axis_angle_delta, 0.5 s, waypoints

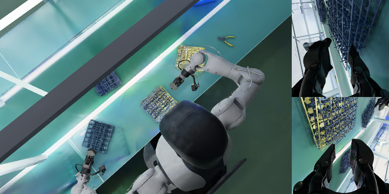R 289 -221 133, -9 83 -54, -6 54 84, 26. L 324 451 55, 55 -76 -35, -20 28 -94, 27. Camera 194 101 1394, 13 -11 -99, -66 -75 0

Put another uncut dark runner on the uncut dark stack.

right position: 0.0 0.0 0.0; gripper: 2.6
left position: -2.1 2.5 6.2; rotation: 0.79 0.61 -0.01 7.3; gripper: 2.6
